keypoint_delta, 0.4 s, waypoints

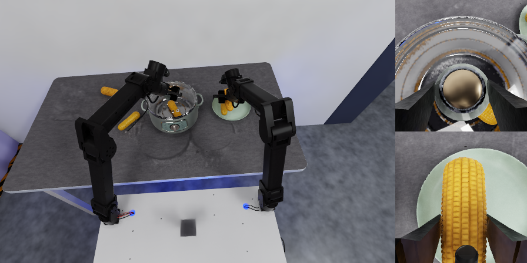R 133 768 695, -7 86 51, 100 6 3, 46. L -143 676 663, 25 78 57, 91 0 -40, 56. Camera 860, -2 83 55, 100 3 0

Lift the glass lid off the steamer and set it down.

R484478497535502502444497501 L501480499458500519541500482
